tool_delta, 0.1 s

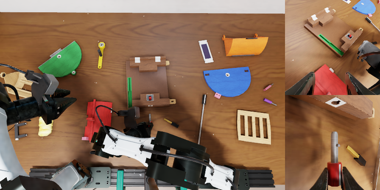R 26 748 125, 57 66 49, 73 -68 7, 14. L -223 553 181, 70 55 46, 65 -22 -72, 34. Camera 786, 0 95 32, 100 0 0

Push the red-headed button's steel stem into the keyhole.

R510500513494506500486 L500500500500500500499
